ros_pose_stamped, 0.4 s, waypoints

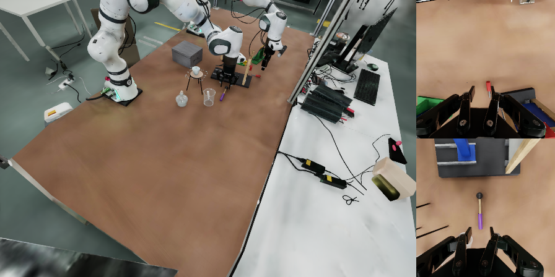R 559 -209 103, -1 -1 -100, 99 13 -1, 51. L 711 165 87, 2 1 -100, -6 -100 -2, 45. Camera 860 -1147 876, -22 54 -81, 89 46 7
right_pose: {position: {x: 0.5587, y: -0.2092, z: 0.1025}, orientation: {x: 0.659, y: 0.752, z: -0.005, w: 0.001}}
right_gripper: {position: 0.0505}
left_pose: {position: {x: 0.7109, y: 0.1650, z: 0.0867}, orientation: {x: -0.999, y: 0.029, z: -0.011, w: 0.008}}
left_gripper: {position: 0.0445}

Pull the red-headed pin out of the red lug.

right_pose: {position: {x: 0.5587, y: -0.2092, z: 0.1025}, orientation: {x: 0.660, y: 0.752, z: -0.002, w: 0.001}}
right_gripper: {position: 0.0503}
left_pose: {position: {x: 0.6975, y: 0.1648, z: 0.1127}, orientation: {x: -1.000, y: 0.028, z: -0.003, w: 0.003}}
left_gripper: {position: 0.0449}
